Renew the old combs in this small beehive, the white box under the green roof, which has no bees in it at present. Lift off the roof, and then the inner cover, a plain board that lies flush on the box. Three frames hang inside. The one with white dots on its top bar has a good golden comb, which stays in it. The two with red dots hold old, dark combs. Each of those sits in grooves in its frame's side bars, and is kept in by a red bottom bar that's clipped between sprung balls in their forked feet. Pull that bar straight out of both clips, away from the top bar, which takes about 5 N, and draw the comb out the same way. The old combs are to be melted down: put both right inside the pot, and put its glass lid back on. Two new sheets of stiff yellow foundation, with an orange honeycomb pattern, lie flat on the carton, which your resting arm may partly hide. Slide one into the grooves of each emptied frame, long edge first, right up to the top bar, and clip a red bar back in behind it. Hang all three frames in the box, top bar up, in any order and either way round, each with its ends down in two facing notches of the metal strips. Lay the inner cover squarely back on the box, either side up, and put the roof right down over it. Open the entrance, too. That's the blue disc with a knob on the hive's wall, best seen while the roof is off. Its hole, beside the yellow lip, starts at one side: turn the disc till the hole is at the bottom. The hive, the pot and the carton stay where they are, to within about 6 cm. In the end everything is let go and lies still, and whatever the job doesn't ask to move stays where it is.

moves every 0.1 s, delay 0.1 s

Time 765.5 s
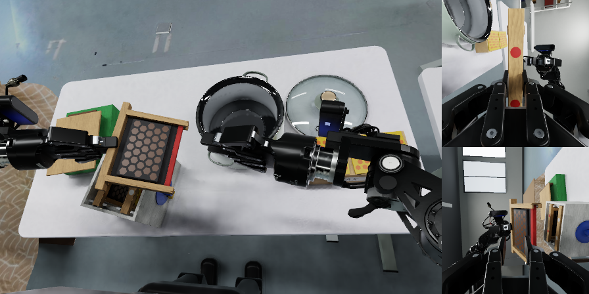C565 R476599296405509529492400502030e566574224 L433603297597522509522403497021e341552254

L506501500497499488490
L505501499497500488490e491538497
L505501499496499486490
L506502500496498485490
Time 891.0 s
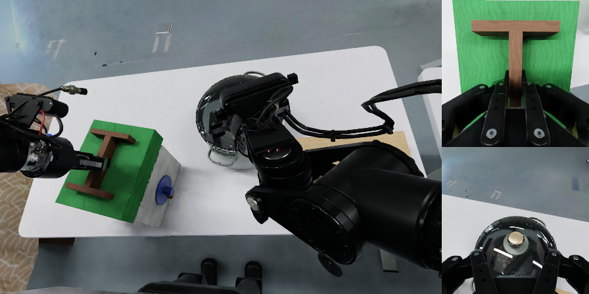C565 R490614327475557578404497471065e541535247 L411627298507597525598499478017e377518256

L502510497500501500490
L501514498
L501517498
L500521497
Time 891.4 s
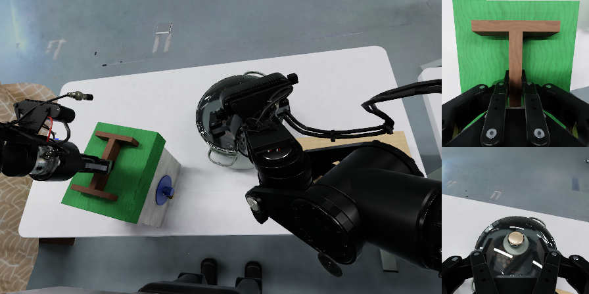C565 R490614327475557578404497471065e541535247 L412632297507596526597499477017e379520259

L500522498
L500520498
L500517498
L500509499
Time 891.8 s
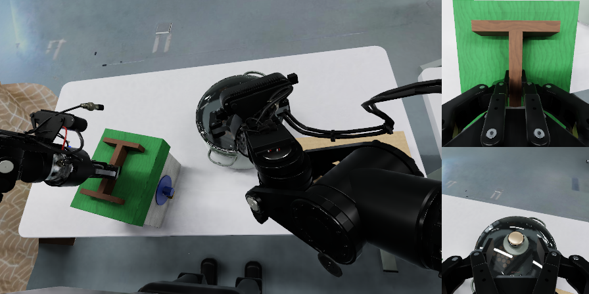C565 R490614327475557578404497471065e541535247 L412639297507596525597499477017e380523263

L499503499
L500501500499500500524
L500501500499500500524
L500501501500500499520
